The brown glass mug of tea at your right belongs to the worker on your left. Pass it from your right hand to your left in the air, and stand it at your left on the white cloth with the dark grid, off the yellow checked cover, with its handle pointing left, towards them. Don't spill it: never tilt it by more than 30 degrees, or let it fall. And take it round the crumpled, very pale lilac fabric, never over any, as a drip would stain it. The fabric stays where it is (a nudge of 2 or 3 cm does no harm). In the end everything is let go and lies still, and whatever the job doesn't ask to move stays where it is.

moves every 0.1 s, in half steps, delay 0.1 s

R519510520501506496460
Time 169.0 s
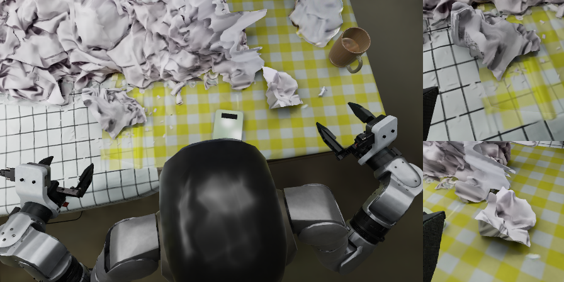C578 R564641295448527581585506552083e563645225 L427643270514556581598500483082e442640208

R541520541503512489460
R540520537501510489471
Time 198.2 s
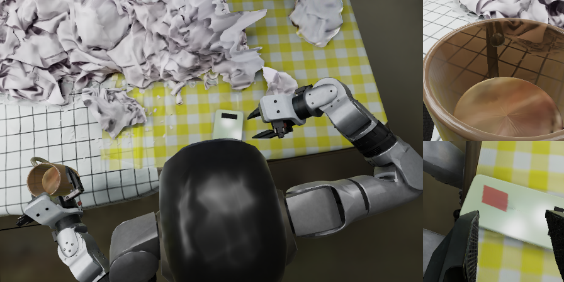C578 R521651288427567483479502598040e582620260 L406661264444524579581497559078e465641196

L475508498493454504490
L474508496491454504490
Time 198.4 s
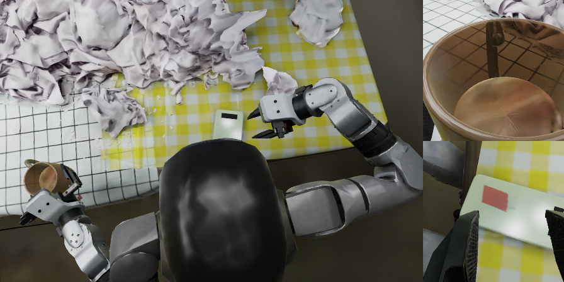C578 R521651288427567483479502598040e582620260 L403661264433525570571496570078e466644199

L474508496491454504490
L474506496491456504490
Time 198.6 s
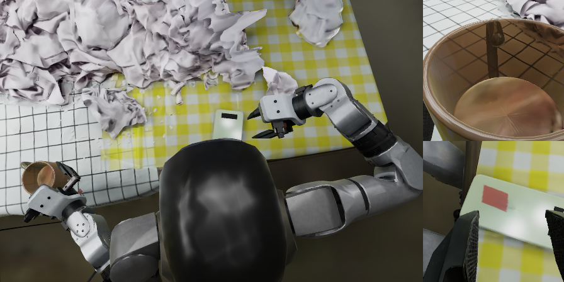C578 R521651288427567483479502598040e582620260 L401662264424526559560496580078e467647202

L476508494491454504490
L476506494491454504490
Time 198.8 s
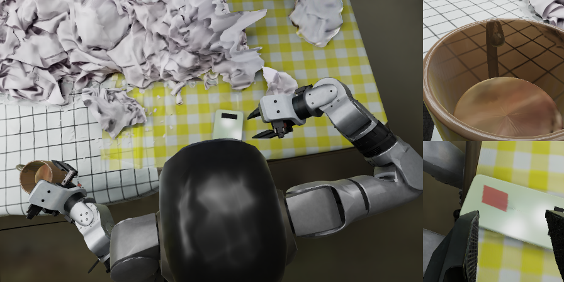C578 R521651288427567483479502598040e582620260 L399663265416527548549496587078e467651207

L474506494491454504490
L473510492489454505490
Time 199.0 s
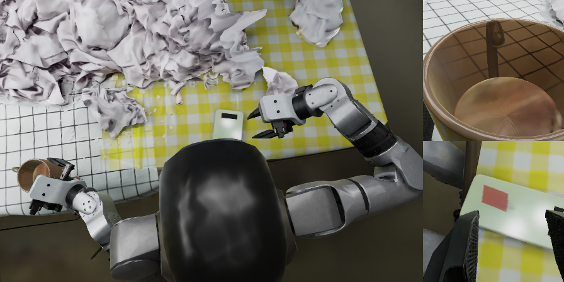C578 R521651288427567483479502598040e582620260 L397664265410527536536495593078e466654212

L473512492489454505490e498524573
L482506492489470505490e500514549
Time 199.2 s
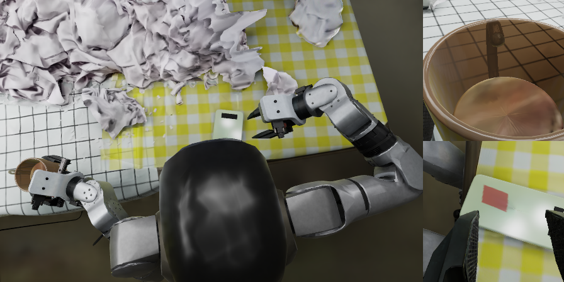C578 R521651288427567483479502598040e582620260 L395665265407528522522496597078e466656219

L482504492489474505490
L477500489487472507490
